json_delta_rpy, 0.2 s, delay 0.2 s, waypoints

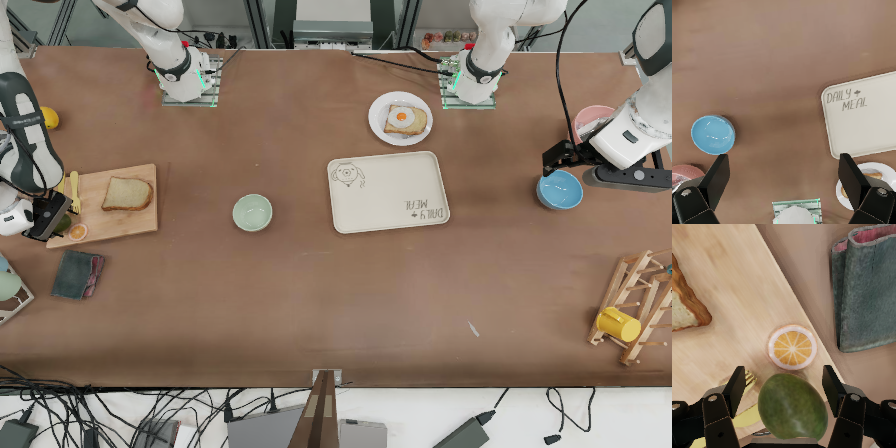R 551 -785 71, -2 -2 -100, 94 -35 -1, 72. L 568 488 423, -4 3 -100, -13 -99 -3, 88. Camera 884 8 1035, -33 1 -95, 0 100 1

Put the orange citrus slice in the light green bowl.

{"right": {"position": {"x": 6.3, "y": 3.0, "z": 0.1}, "rotation": {"roll": 1.3, "pitch": -1.4, "yaw": 0.1}}}
